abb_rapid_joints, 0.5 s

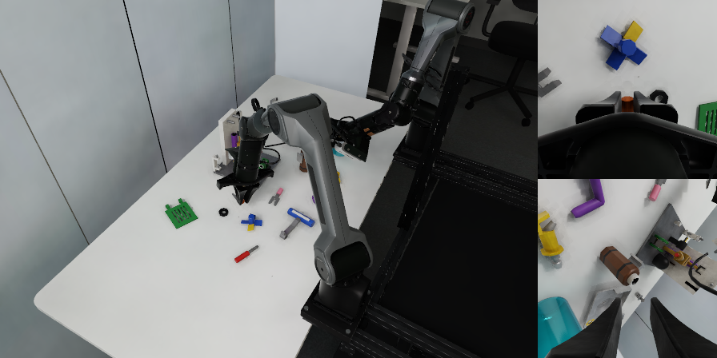R joints 77 91 -26 -80 47 18, 214 -115 135, 75 3 -66, 54 56 63, 27. L joints -31 126 -78 14 49 -14, 350 128 46, 7 18 -98, 48 86 19, 13. Camera -106 758 851, 37 -63 -69, -86 -51 0
T_ROB_R: MoveAbsJ [77.2,91.4,-25.5,-79.9,47.5,17.8], vmax, fine, tool0;
T_ROB_R: g_MoveTo 27.5;
T_ROB_L: MoveAbsJ [-30.9,126.4,-77.6,14.2,48.7,-13.6], vmax, fine, tool0;
T_ROB_L: g_MoveTo 13.3;

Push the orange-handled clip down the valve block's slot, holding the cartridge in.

T_ROB_L: MoveAbsJ [-25.3,120.6,-68.4,26.4,50.9,-17.7], vmax, fine, tool0;
T_ROB_L: g_MoveTo 0.0;
